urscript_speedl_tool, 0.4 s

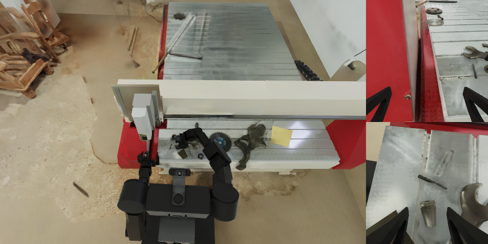R -26 1324 662, -57 82 -7, -11 1 99, 52. L -214 1272 572, 5 35 94, 100 0 -6, 99. Camera 1351, 1 83 55, 100 -1 0

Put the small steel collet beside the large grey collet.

speedl(in_tool([0.001, 0.001, 0.020, 0.00, 0.00, 0.00]), a=5) # right
rq_move(123) # right
speedl(in_tool([0.000, 0.000, 0.000, 0.00, 0.00, 0.00]), a=5) # left
rq_move(2) # left
